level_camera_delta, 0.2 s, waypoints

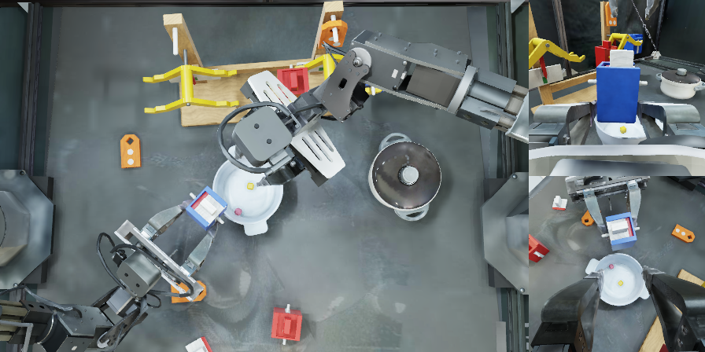R -24 632 85, -56 70 -44, -62 -1 79, 39. L -103 735 25, 65 15 74, 75 -1 -66, 40. Camera 857, -1 99 12, 100 1 0

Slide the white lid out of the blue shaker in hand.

R485495492500499500499 L503497507507505496460
